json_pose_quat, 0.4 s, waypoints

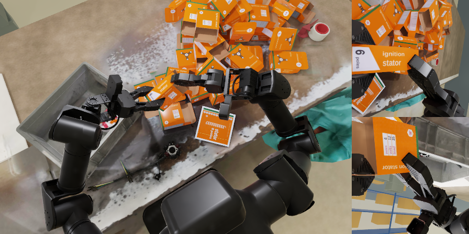R 462 -170 304, 67 69 -29, 11 29 95, 1. L 459 -97 247, -2 -87 -48, -99 -6 14, 46. Camera 133 19 981, 28 -17 -94, -51 -86 0
{"right": {"position": [0.462, -0.170, 0.304], "rotation": [0.256, 0.257, 0.760, 0.540], "gripper": 0.001}, "left": {"position": [0.459, -0.097, 0.247], "rotation": [0.390, 0.650, -0.566, 0.325], "gripper": 0.046}}

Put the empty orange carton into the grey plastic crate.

{"right": {"position": [0.462, -0.171, 0.303], "rotation": [0.255, 0.258, 0.758, 0.542], "gripper": 0.030}, "left": {"position": [0.457, -0.098, 0.246], "rotation": [0.392, 0.650, -0.565, 0.323], "gripper": 0.038}}
